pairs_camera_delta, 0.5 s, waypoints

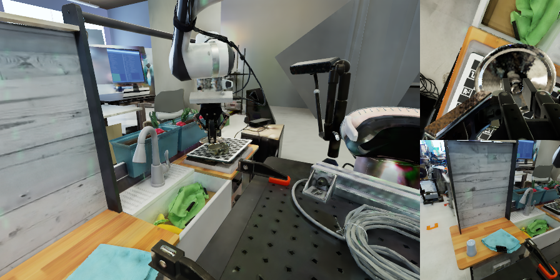R 8 -15 777, 5 92 39, -100 2 7, 17. Camera 373, 0 -95 -31

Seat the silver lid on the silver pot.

position x=+15 y=-10 z=+60 rotation rx=-0.2 ry=-1.6 rz=-0.8 grip=-17
